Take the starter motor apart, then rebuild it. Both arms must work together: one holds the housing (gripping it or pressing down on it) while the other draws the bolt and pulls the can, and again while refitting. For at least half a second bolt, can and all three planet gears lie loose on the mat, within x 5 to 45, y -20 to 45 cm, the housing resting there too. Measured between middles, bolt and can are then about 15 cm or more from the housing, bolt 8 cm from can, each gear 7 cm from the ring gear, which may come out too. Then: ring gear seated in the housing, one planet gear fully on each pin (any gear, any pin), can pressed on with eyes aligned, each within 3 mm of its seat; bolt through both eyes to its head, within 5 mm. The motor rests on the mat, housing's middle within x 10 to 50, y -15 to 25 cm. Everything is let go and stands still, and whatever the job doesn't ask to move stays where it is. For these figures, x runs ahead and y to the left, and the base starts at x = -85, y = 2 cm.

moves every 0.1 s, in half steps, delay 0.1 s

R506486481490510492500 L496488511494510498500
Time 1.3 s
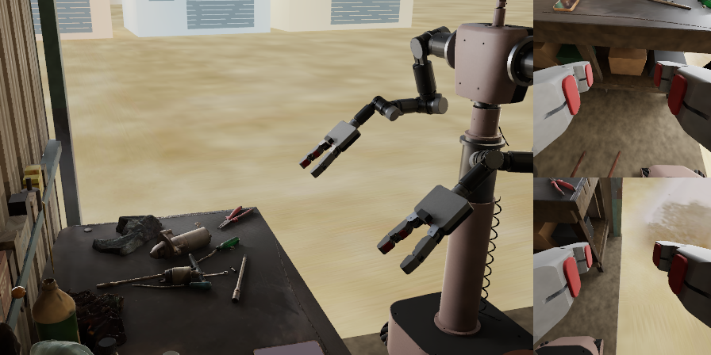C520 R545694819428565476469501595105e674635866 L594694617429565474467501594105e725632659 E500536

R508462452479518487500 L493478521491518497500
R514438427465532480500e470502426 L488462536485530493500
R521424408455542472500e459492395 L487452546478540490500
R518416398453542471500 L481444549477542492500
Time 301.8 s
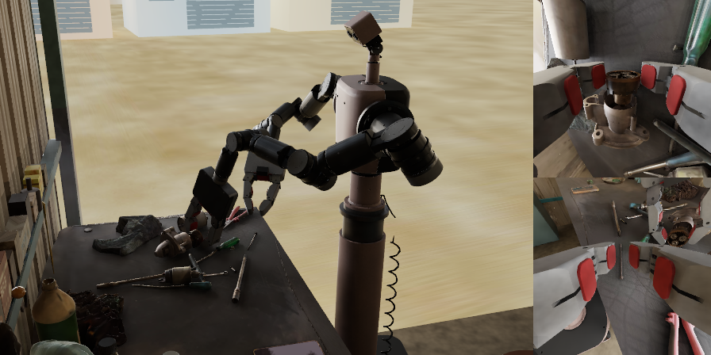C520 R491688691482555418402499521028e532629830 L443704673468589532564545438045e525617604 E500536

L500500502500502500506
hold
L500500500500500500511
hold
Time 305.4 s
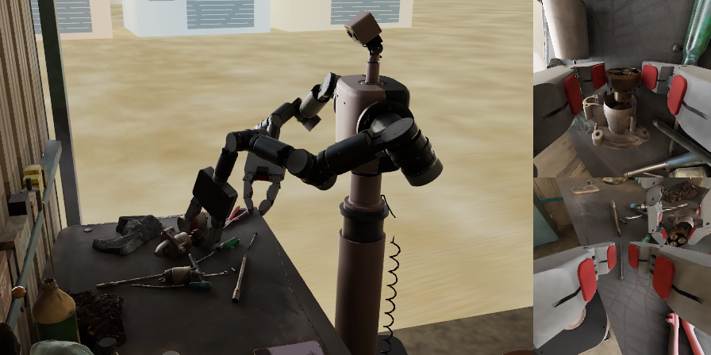C520 R491688691482555418402500521028e532629830 L443704673468589532564545438043e525616604 E500536

hold
hold
hold
hold
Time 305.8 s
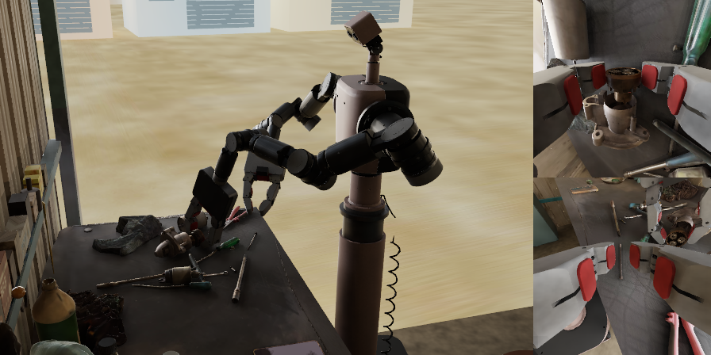C520 R491688691482555419402500522028e532629830 L443704673468589532564545438043e525616604 E500536

hold
R500500500500500500506
hold
hold
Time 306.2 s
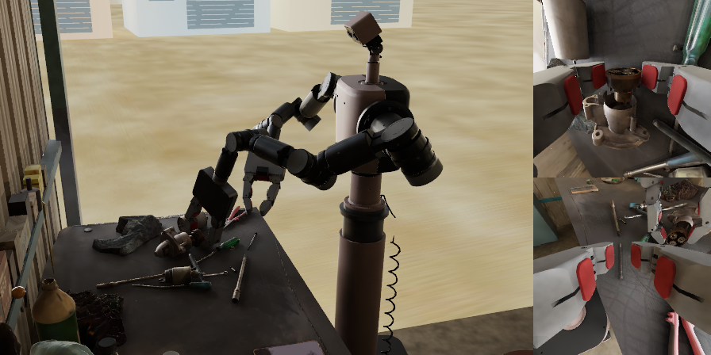C520 R491688691482555419402500522033e532629830 L443704673468589532564545438043e525616604 E500536

hold
hold
hold
R500502500500500500506
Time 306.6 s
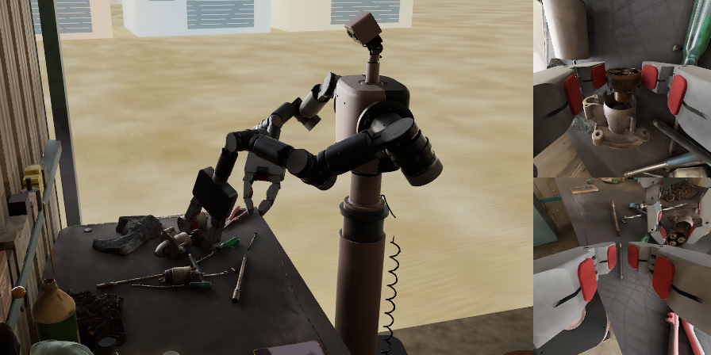C520 R491688691482555419402499522026e532629830 L443704673468589532564545438043e525616604 E500536

R500502500500500500506
hold
hold
hold
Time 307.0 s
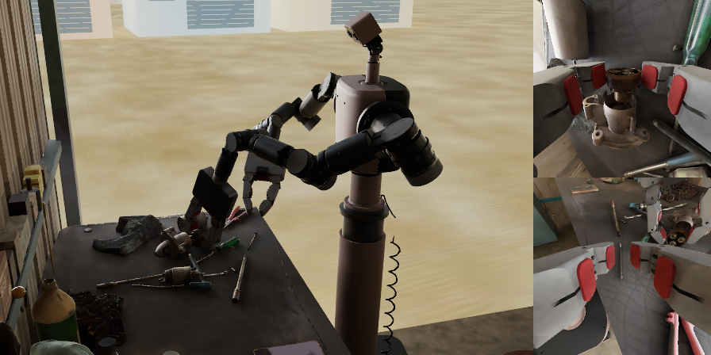C520 R491688691482555419402499522030e532629830 L443704673468589532564545438043e525616604 E500536

hold
R500500502500500500505
R500500502500500500506
hold
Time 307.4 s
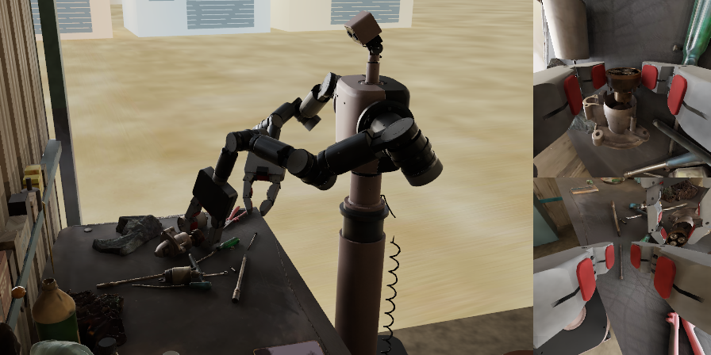C520 R491688691482555418402500521033e532629830 L443704673468589532564545438043e525616604 E500536

hold
hold
hold
R500500500500500500506
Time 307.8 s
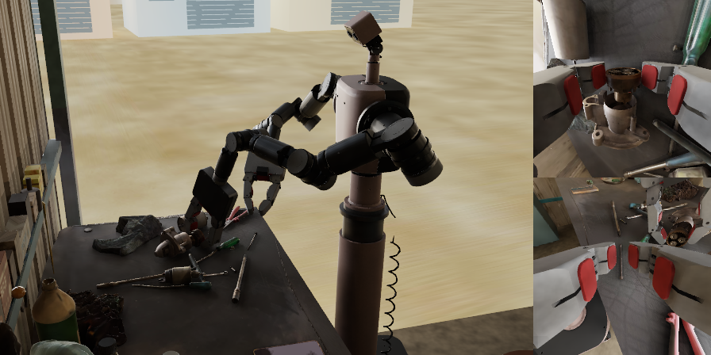C520 R491688691482555418402500521026e532629830 L443704673468589532564545438043e525616604 E500536

R500500500500500500506
hold
hold
hold
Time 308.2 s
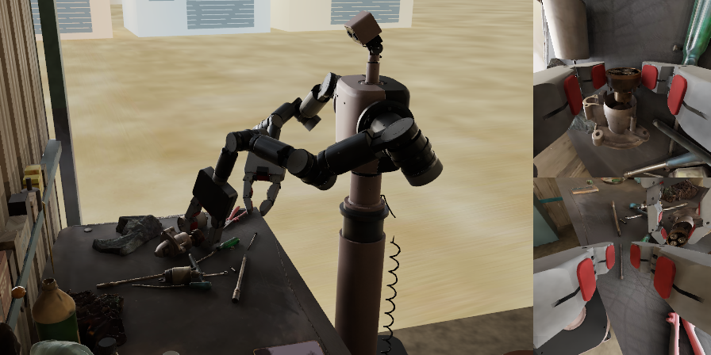C520 R491688691482555418402500521030e532629830 L443704673468589532564545438043e525616604 E500536

hold
R500500500500500500505
R500500500500500500506
hold
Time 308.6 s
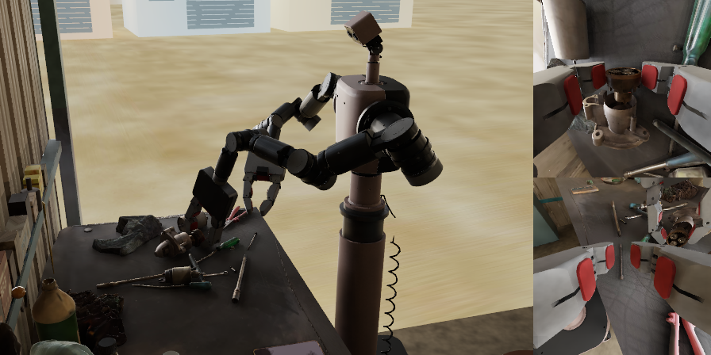C520 R491688691482555418402500521033e532629830 L443704673468589532564545438043e525616604 E500536

hold
hold
hold
R500500500500500500506
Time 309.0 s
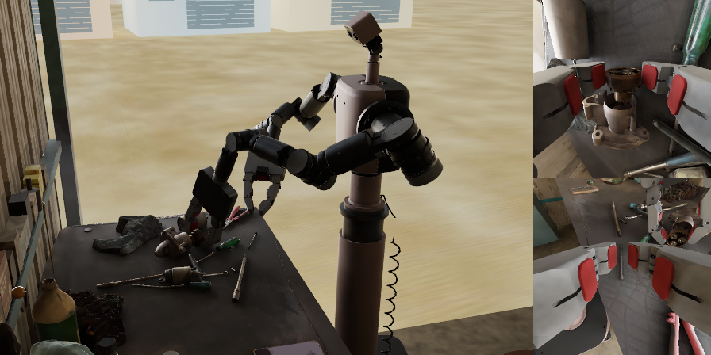C520 R491688691482555418402500521024e532629830 L443704673468589532564545438043e525616604 E500536

R500500500500500500506
hold
hold
hold
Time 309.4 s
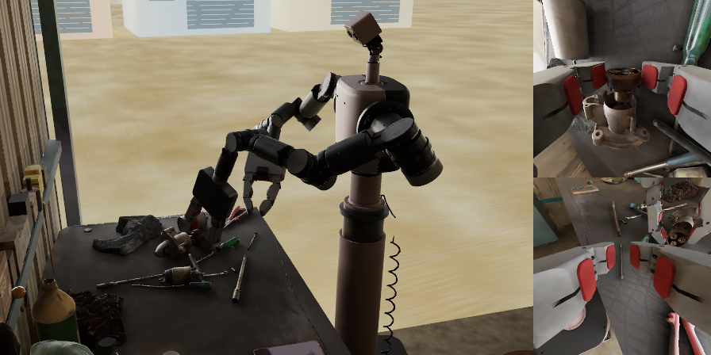C520 R491688691482555418402500521028e532629830 L443704673468589532564545438043e525616604 E500536

R500500500500500500505
R500500500500500500506
hold
hold
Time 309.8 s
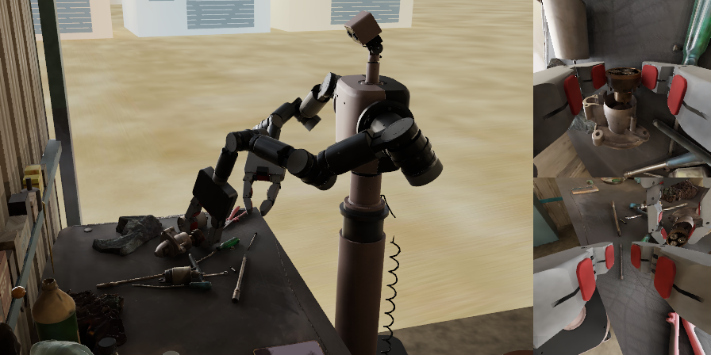C520 R491688691482555418402500521033e532629830 L443704673468589532564545438043e525616604 E500536

hold
hold
hold
R500500500500500500506
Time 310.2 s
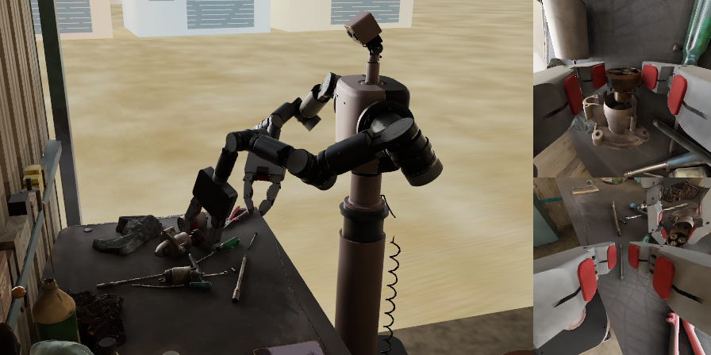C520 R491688691482555418402500521026e532629830 L443704673468589532564545438043e525616604 E500536

R502502500500500500506 L500500500500500500496
hold
L500498500
L500496500500500500496
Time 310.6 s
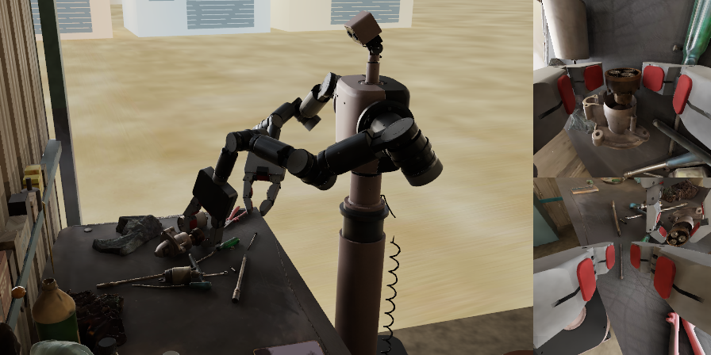C520 R491688691482555418402500521030e532629830 L443704673468589532564545438036e525616604 E500536

L500498500500500500471
R500500500500500500505 L500500500500500500479
R500500500500500500506 L500500502500500500481
L500500502500500500481
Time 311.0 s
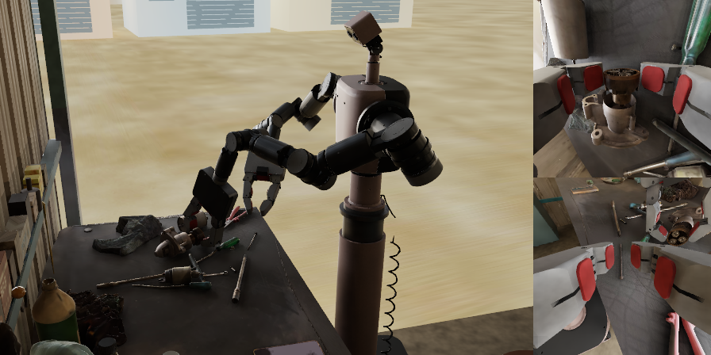C520 R491688691482555418402500521033e532629830 L443704672468589531564545438026e525616604 E500536

L500500500500500500481
hold
R500500502500500500505
R500500502500500500506
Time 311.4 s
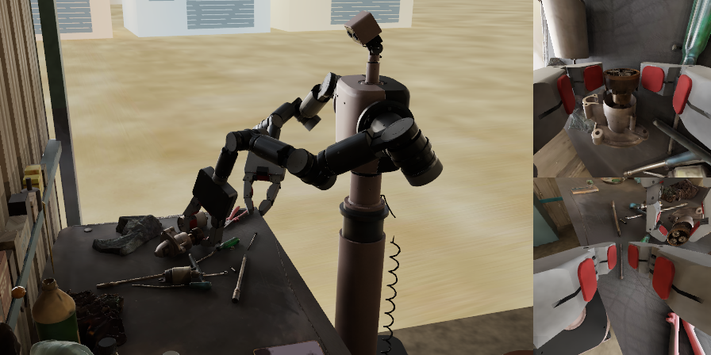C520 R491688691482555418402500521025e532629830 L443704672468589531564545438026e525616604 E500536

R500500500500500500505
hold
hold
hold
